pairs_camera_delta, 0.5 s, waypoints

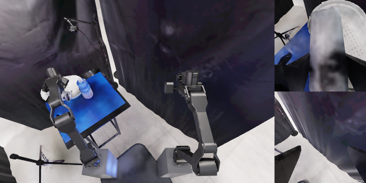R 236 -39 815, -2 -29 96, 100 -1 1, 85. L -536 17 977, -46 30 83, 24 -86 44, 48. Camera 951, -1 -55 -84

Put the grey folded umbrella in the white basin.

R: position x=+0 y=+0 z=+0 rotation rx=-0.1 ry=-0.1 rz=+0.0 | L: position x=-58 y=-29 z=+112 rotation rx=+0.4 ry=+8.4 rz=+12.3 grip=-17
